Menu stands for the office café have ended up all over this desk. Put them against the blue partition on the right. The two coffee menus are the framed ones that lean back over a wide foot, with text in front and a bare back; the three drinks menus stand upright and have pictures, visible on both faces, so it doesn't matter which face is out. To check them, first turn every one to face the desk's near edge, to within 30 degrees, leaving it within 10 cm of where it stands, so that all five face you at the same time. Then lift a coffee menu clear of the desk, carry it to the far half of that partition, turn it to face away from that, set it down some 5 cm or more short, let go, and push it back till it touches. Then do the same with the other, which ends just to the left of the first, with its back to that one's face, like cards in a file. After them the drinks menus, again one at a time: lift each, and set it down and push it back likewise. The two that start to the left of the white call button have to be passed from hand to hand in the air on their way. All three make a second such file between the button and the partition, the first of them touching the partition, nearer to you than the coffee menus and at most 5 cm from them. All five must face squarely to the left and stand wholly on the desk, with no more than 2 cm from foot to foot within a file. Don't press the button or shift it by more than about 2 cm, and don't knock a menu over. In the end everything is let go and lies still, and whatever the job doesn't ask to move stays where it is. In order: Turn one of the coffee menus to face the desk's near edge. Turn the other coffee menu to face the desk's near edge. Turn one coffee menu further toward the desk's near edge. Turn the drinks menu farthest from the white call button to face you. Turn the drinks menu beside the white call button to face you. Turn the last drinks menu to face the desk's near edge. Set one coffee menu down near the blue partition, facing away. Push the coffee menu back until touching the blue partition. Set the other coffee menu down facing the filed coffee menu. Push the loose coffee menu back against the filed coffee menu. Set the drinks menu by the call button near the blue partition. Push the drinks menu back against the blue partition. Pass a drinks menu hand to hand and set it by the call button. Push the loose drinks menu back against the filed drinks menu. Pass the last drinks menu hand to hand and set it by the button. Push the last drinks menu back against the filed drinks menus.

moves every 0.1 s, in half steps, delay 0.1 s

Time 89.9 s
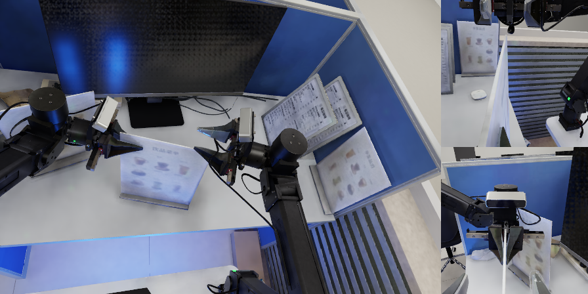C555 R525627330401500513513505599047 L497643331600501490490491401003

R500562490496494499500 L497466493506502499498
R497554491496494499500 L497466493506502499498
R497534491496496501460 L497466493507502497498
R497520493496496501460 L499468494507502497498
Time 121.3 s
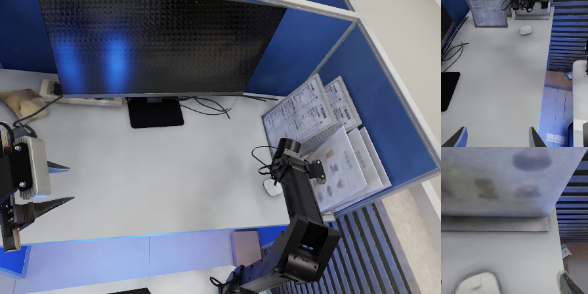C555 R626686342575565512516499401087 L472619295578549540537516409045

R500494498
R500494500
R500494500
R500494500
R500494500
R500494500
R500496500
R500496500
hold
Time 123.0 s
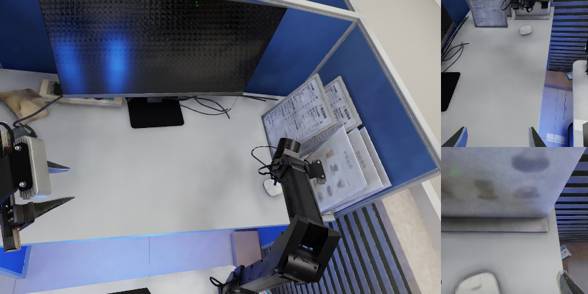C555 R626686341575565512516499401087 L472619295578549540537516409045

hold
hold
hold
hold
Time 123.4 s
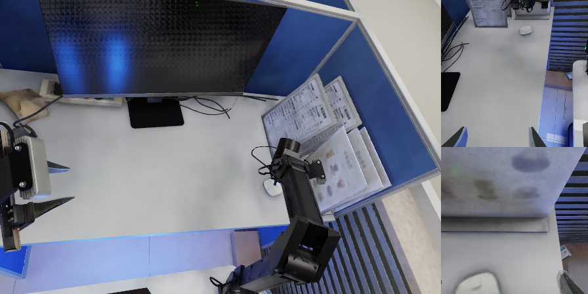C555 R626686341575565512516499401087 L472619295578549540537516409045

done
